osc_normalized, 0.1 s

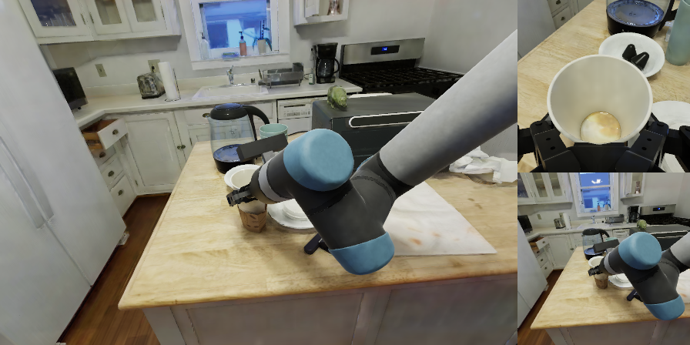R 691 197 95, 76 -16 -63, -21 -98 0, 74. Camera 319 460 405, 69 -53 -49, -64 -76 -7

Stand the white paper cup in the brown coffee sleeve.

[-0.001, 0.001, -0.002, 0.000, 0.000, 0.000, -0.74]
